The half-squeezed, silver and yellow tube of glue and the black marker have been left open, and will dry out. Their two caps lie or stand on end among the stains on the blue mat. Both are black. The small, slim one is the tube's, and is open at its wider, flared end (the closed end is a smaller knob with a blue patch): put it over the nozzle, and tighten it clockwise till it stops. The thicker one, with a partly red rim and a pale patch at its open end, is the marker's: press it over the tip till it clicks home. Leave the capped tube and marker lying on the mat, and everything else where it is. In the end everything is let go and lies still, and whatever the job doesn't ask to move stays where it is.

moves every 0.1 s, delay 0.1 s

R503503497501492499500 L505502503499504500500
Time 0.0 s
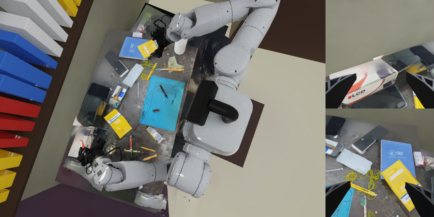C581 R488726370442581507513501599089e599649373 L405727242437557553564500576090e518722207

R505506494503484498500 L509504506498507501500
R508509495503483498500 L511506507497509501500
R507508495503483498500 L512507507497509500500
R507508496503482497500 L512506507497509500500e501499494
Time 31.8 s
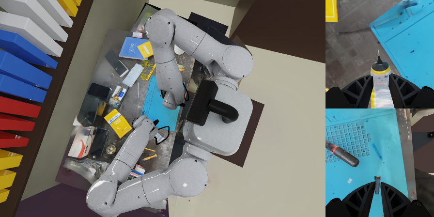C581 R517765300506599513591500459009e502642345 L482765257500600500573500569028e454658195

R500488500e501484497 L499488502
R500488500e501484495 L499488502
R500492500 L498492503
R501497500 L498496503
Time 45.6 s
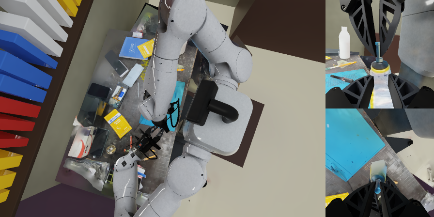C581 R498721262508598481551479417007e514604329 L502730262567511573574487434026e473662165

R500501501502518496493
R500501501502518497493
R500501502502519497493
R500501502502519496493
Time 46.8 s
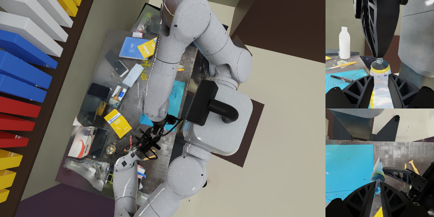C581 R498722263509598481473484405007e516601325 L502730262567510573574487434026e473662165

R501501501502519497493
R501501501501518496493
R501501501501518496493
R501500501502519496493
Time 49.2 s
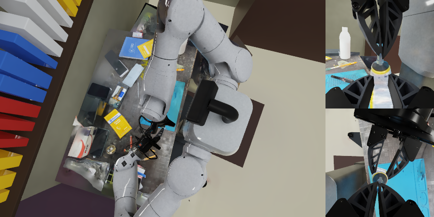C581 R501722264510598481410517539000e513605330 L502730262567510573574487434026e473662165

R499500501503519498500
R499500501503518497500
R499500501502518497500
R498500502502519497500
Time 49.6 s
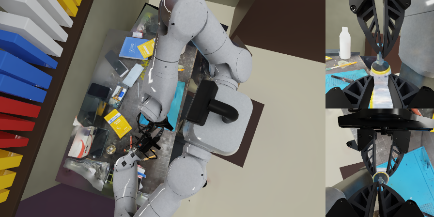C581 R502722263509598480427520565000e515602327 L502730262567510573574487434026e473662165

R497500502502511499500
R498501503502503501500
R498501502501500501529
R498500502501500500529
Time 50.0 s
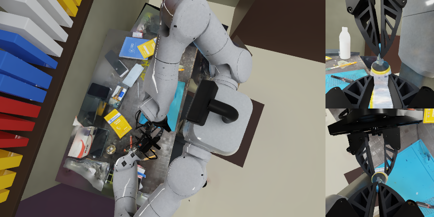C581 R502722263509598481437520575004e516601325 L502730262567510573574487434026e473662165

R499500502501500500521
hold
hold
hold
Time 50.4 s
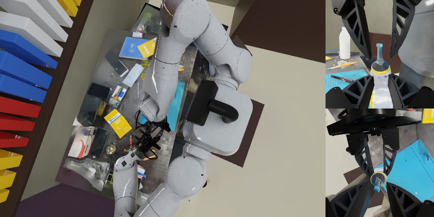C581 R501722264509598481437520575028e516601325 L502730262567510573574487434026e473662165

hold
R498495500
R496489499
R494485497
R494484497
R494484497
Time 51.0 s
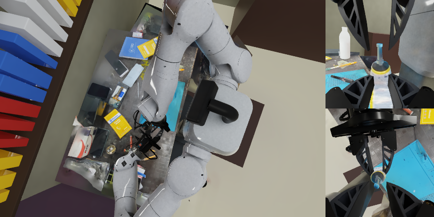C581 R500718264509598482437519575028e518599325 L502730262567510573574487434026e473662165

R494484497
R496490497
R497495498
R499498499
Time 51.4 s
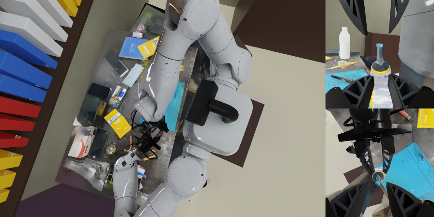C581 R499714263509598482437519575028e520597326 L502730262567510573574487434026e473662165

R499499499
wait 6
R496499501499500500500e501500502
R486496506498499501500e502501507
R473493516497499502500e503502513
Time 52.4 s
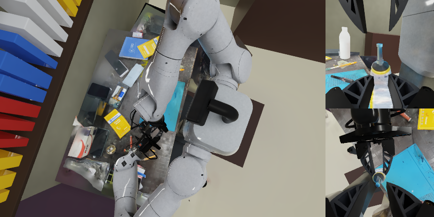C581 R497713263508598481436520574028e520597327 L502730262567510573574487434026e473662165

R464491526497499502500e504503518
R461490538e505504521
R462491547e505505522
R467493553501502500500e506505522
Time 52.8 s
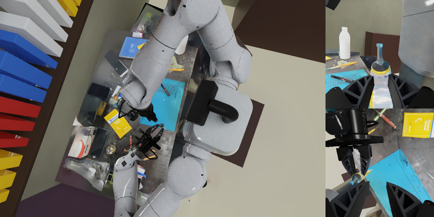C581 R486710272507597478433521571028e522598332 L502730262567510573574487434026e473662165

R474495554503503499500e506505519
R483497546503504498500e504505515
R490499529502503498500e502504509
R497500512e500502504
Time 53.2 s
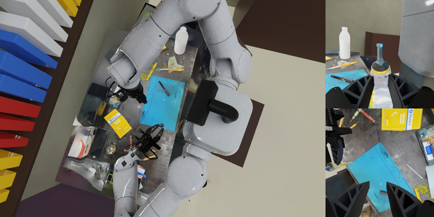C581 R475707293508598481435520574028e524600340 L502730262567510573574487434026e473662165

R500501503
hold
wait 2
L500506502498504507490
L500512504496508514490
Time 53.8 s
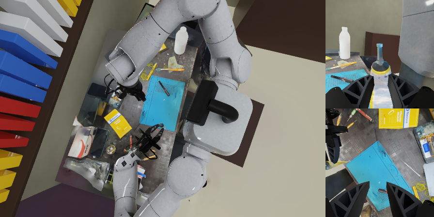C581 R474707296508598481436520575028e524601341 L502730262567510573574487434026e473662165

L497511508496509516490
L497511508496509516490
L498511508497510516490
L498511508497510516490
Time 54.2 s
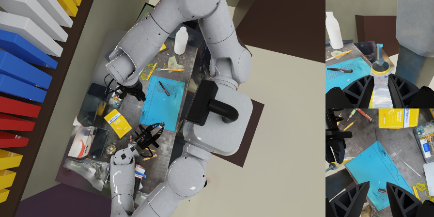C581 R474707296509598481436520575028e524601341 L502736263572530563567497426026e471661167

L498512508496509516490
L498512507496509516490
L498511507497510516490
L498511508497510516490
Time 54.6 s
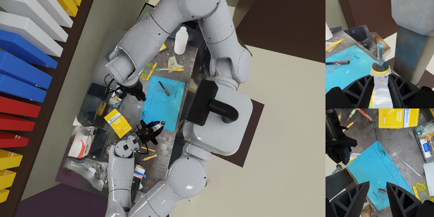C581 R474707296509598481436520575028e524601341 L502743265570552549554506416026e467659171

L498511508496510516490
L499511508496510516490e490503514
L499511509497510516490e490504515
L501512508496510515490
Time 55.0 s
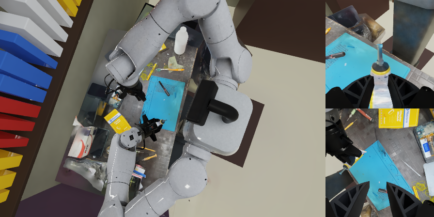C581 R474707296509598481436520575028e524601341 L500748268561571536540512409026e463659177

L501512507496511515490
L500511507496511516490
L501512506496510515490
L502513506496511515490
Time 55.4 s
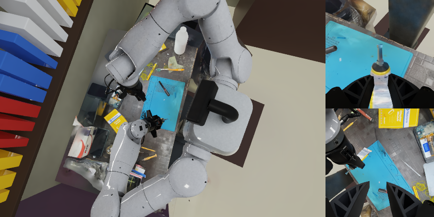C581 R474707296509598481436520575028e524601341 L499753270549584525526513404026e459659184

L501513506495511515490
L501512506495511515490
L501513506496511516490e491506536
L502513506496511516490e493507539
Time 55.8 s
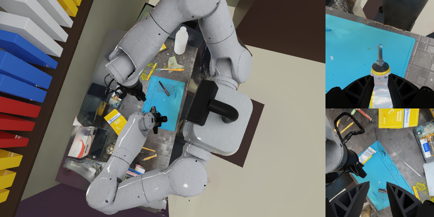C581 R474707296509598481436520575028e524601341 L499759272531594513510510401026e454659197

L504514506495510514490
L503515505495511514490
L502516504496509512490
L502517503497507510490
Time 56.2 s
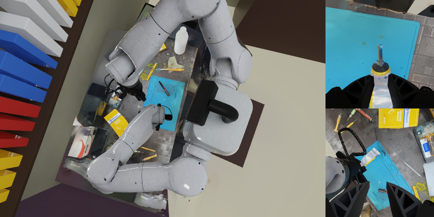C581 R474707296509598481436520575028e524601341 L498765274508600503492504400026e452662215

L501517502498504506490
L501515500498503503490
L500509500499501501532
L499504500500500500532
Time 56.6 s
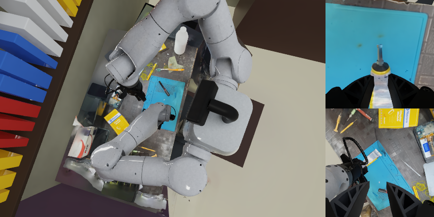C581 R474707296509598481436520575028e524601341 L499770275501600500486500401028e452664224

L499502500500500500526
L499501500500500500506
hold
hold
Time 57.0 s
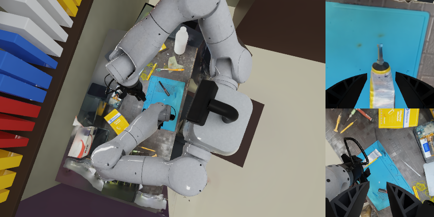C581 R474707296509598481436520575028e524601341 L499771275501600500486500401056e452664224

hold
L500489499
L500477500
L499470502
L498469503
L498469502e498488491
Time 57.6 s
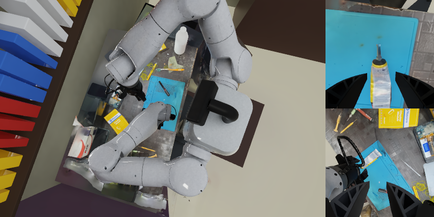C581 R474707296509598481436520575028e524601341 L499763275501600500486500401056e452660222

L498469502e498489490
L499481502
L499492502
hold
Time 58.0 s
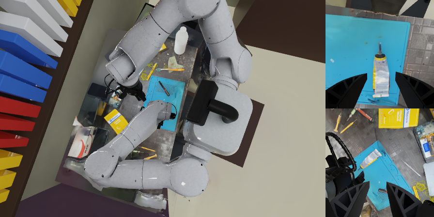C581 R474707296509598481436520575028e524601341 L499754275501600500486500401056e451656220

hold
hold
hold
hold
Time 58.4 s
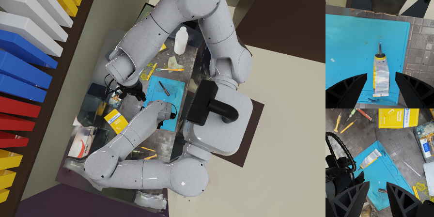C581 R475707296509598481436520575028e524601341 L499754275501600500486500401056e451656220

hold
hold
hold
hold
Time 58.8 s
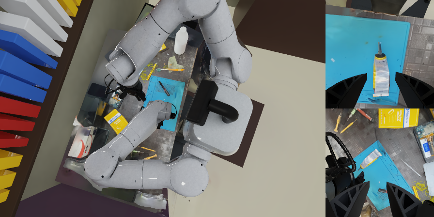C581 R475707296509598481436520575028e524601341 L499753275501600500486500401056e451656220

hold
hold
hold
hold
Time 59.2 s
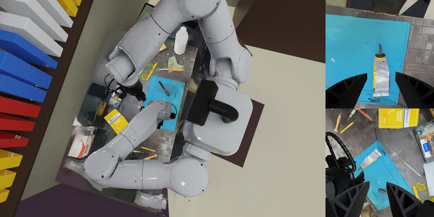C581 R475707296509598481436520575028e524601341 L499753275501600500486500401056e451656220

hold
hold
hold
hold
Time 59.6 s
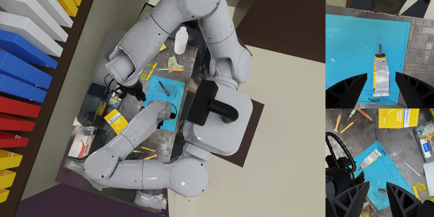C581 R475707296509598481436520575028e524601341 L499753275501600500486500401056e451656220

done
